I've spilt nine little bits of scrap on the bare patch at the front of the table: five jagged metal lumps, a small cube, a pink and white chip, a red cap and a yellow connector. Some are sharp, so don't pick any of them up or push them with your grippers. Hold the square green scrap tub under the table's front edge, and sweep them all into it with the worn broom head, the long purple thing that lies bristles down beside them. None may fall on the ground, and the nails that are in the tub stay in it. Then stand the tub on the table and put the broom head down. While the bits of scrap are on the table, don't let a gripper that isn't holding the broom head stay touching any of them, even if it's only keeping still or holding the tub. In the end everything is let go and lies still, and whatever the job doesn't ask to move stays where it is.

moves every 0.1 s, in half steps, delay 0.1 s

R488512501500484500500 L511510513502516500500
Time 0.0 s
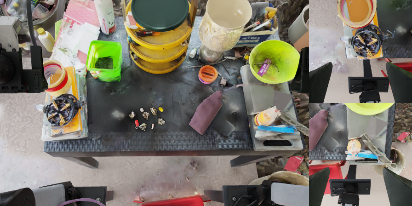C569 R602629314500588548600497504087 L427630313497588547600502501087

R474524500498468500500 L520520527504534500500
R464532501500452500500 L531528538506548500494
R456526499504444502500 L539528541506558500494
R452522497506440502500 L545530543506562500493
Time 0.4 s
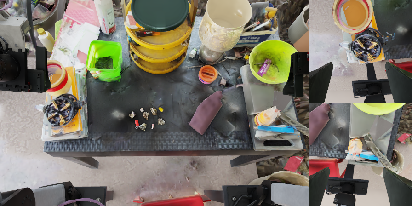C569 R600635315494590544599498516087 L429634316503588548599503489083

R450522498506438502500 L545530543506564500500
R450524498506436502500 L545528543508566497495
R452524497506438502500 L545528543508566497500
R452524499506438502500 L547528545510566497495
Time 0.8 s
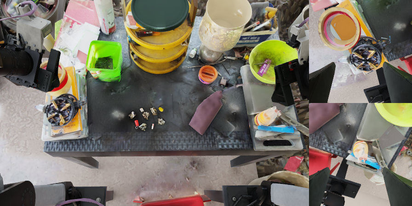C569 R593641315482590539591500542087 L433639322516587546593503462077

R450522500508438503500 L549528545510568497500
R450524500508436503500 L549528545510568497494
R450526500506436504500 L547526547512566497500
R450526500506436504500 L548522549514566497494
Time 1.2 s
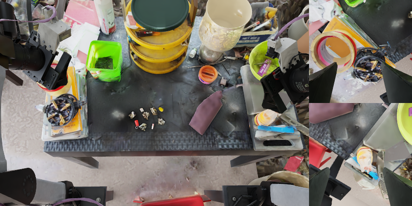C569 R588646314472590533577501563087 L437645326527587540580503440071

R450528504506438506500 L548514551518566495500
R452534505504438506500 L548508553520566495495
R452536505502438506500 L548504553520566495500
R450536504502438504500 L550504551520566495495
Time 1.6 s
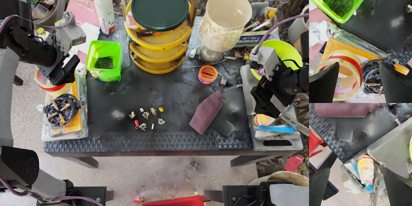C569 R581652314462590523553501585087 L442653332540587530556502417064

R450536504502438506500 L548506551520566495500
R450536502502438506500 L548506551520566493494
R452538501502438506500 L548506553520566493500
R450538500502438506500 L550506555522566492495
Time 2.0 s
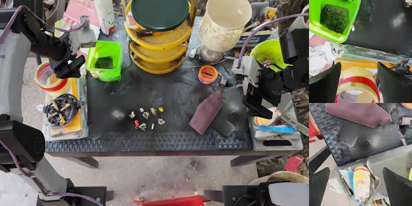C569 R574658314457590510527502596087 L446658338548586518530503405057

R452536499500438506500 L550510555522566492500
R452536499500438506500 L539500541520548493500
R452536499501438508500 L528490530519530491500
R452534499503440508500 L521480517515516491500
